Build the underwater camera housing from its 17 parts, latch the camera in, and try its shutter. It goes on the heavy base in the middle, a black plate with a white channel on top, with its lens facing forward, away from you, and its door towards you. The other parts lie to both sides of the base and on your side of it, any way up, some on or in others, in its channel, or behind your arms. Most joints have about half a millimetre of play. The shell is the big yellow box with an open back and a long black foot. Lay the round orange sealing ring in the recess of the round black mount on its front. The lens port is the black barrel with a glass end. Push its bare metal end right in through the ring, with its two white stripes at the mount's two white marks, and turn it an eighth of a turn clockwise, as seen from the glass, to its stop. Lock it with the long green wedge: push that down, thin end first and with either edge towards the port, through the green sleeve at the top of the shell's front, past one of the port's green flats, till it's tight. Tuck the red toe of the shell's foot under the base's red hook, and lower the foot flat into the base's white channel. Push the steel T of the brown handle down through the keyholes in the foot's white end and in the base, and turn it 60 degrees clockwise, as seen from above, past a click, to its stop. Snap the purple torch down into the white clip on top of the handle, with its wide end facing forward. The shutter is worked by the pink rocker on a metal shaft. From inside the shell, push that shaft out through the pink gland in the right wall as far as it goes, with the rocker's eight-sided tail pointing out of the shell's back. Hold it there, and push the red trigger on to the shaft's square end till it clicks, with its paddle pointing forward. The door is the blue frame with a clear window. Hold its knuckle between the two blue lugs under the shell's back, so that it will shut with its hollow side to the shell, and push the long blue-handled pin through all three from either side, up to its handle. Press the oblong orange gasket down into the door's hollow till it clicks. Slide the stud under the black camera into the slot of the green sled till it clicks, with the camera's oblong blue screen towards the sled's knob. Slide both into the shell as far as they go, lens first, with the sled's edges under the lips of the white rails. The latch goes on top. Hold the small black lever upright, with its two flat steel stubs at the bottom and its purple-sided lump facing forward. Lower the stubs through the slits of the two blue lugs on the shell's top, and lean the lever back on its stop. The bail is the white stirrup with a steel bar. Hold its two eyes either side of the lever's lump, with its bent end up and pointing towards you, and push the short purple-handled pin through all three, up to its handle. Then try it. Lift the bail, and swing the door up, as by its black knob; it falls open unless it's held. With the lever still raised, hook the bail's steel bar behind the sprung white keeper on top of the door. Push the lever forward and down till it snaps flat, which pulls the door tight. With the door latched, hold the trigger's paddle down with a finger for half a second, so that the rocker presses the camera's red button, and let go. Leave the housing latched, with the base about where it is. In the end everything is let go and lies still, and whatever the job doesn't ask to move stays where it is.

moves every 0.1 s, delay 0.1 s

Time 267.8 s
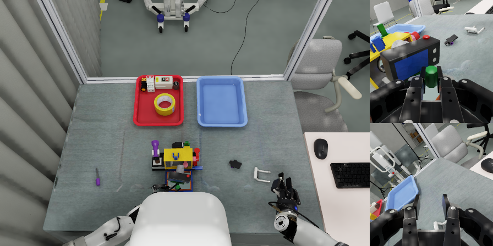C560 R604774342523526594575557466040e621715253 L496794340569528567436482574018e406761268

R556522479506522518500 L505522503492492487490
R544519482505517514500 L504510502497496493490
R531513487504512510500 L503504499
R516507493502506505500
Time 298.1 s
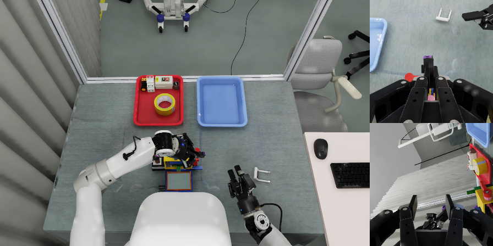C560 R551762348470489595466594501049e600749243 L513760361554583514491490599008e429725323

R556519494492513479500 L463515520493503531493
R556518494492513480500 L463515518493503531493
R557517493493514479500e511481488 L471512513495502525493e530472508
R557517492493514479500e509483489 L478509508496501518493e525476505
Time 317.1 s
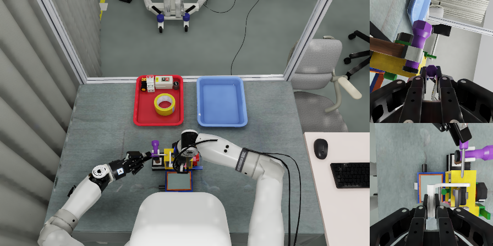C560 R493769354474597500500500600013e565712324 L466779370586513549500596474016e398748287

R500505500
R500504500
R500504500
R500505500
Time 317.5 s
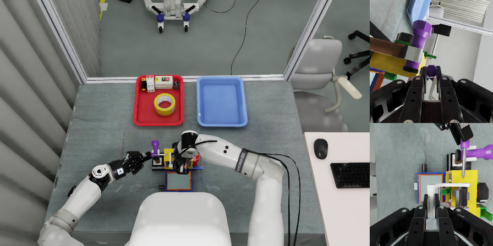C560 R493771354474597500500500600013e564713324 L466779370586513549500596474016e398748287

R500507500
R500505500
R500504499
R500503500
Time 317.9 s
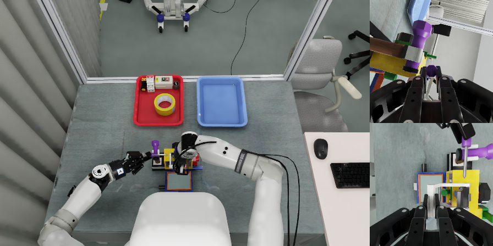C560 R493773354474597500500500600013e564714323 L466779370586513549500596474016e398748287

R500502500
hold
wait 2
R500501500499499500490 L500500501500498500490
R499500500 L500500501501496500490
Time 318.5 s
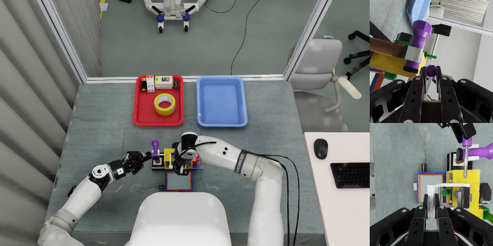C560 R493773354474597499500501600013e564714323 L466779370586513550500596474016e398749287

R499500500 L503500500
L505500500
L505499500
L504500500
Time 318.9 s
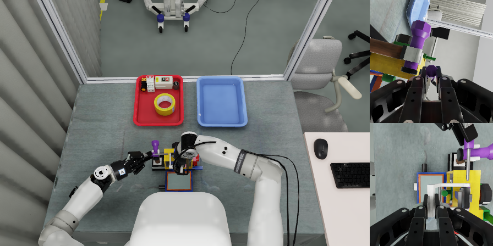C560 R493774354474597499499501600013e564714323 L468779371584513552501597475016e398749286

L504501500
L504501500
L504500500
L504500500
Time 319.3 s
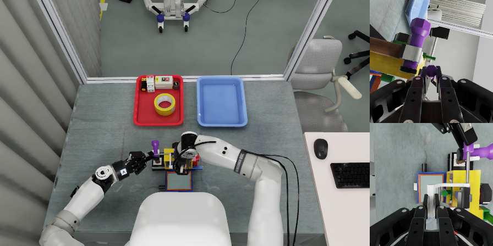C560 R493774354474597499499501600013e564714323 L469779371584513552501597475016e399750286

L504500500
L504500500
L505500500
Re500494501 L505500501
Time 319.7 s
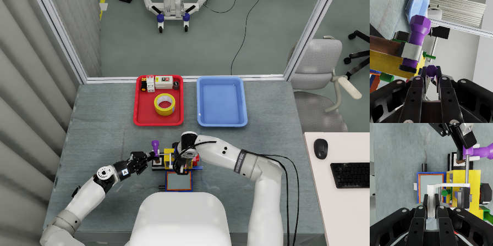C560 R493774354475597499499501600013e564714324 L471779370585512552501597475016e399750287

Re500494501 L504500501
L506500500
L507500500
L506500500
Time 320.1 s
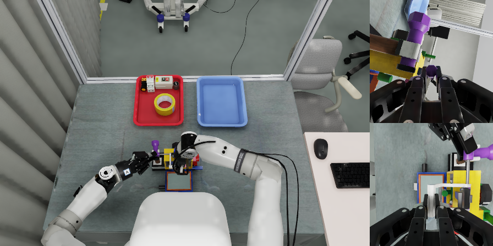C560 R493774354475597499499501600013e564713324 L473779370584512552501597475016e400750287

L506500500
L507500500
L507500499
L507500499
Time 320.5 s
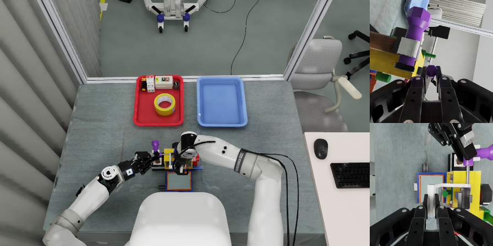C560 R492774354474597499499501600013e564713324 L475779370584513552501597475016e401751287

L507500500
L507500500
L507500500
L508500500
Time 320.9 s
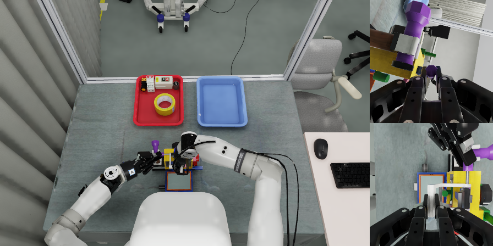C560 R493774354474597499499501600013e564713324 L477779370584513552501597475016e402751288

L507500500
L506500500
L506500500
L505500500
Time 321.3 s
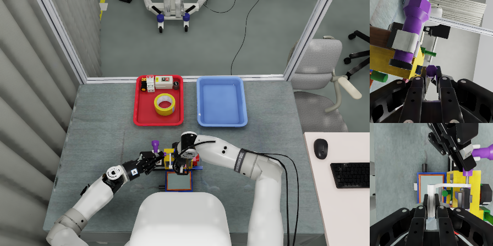C560 R493774354474597499499501600013e564713324 L480779370584513552501597475016e403752288

Re500494501 L505500499
Re500494501 L505500499
L505500499
L505500500
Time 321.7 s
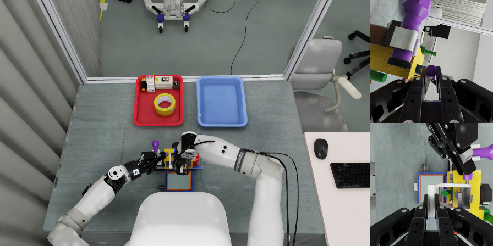C560 R493774354474597498499501600013e564712324 L481779370584513552501597475016e404752289

L506500500
L507500499
L507500499
L505500499
